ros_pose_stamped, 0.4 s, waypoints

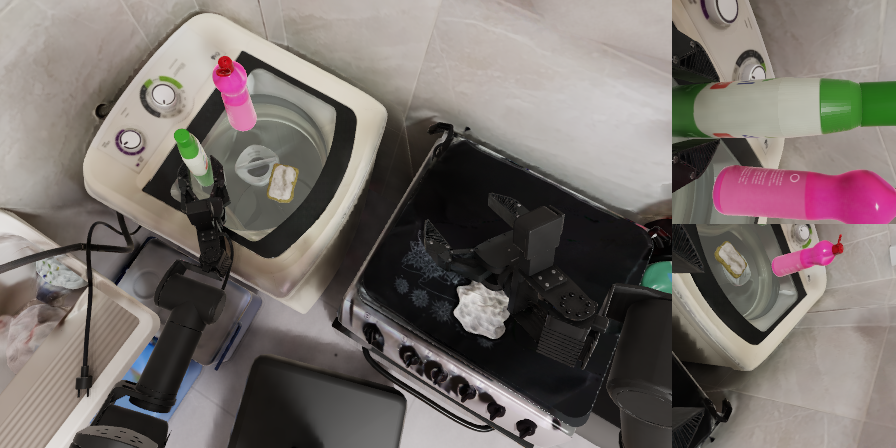R 502 -106 291, 65 54 -52, 64 -77 0, 108. L 536 437 50, 86 51 -7, 50 -86 -11, 54. Camera 246 20 899, 27 8 -96, 28 -96 0
right_pose: {position: {x: 0.5021, y: -0.1062, z: 0.2911}, orientation: {x: -0.822, y: -0.295, z: -0.458, w: 0.167}}
right_gripper: {position: 0.1080}
left_pose: {position: {x: 0.5356, y: 0.4368, z: 0.0502}, orientation: {x: -0.715, y: -0.154, z: -0.646, w: 0.218}}
left_gripper: {position: 0.0541}

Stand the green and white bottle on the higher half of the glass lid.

right_pose: {position: {x: 0.5021, y: -0.1062, z: 0.2912}, orientation: {x: -0.822, y: -0.294, z: -0.458, w: 0.167}}
left_pose: {position: {x: 0.5345, y: 0.4368, z: 0.0485}, orientation: {x: -0.716, y: -0.153, z: -0.645, w: 0.218}}
left_gripper: {position: 0.0941}
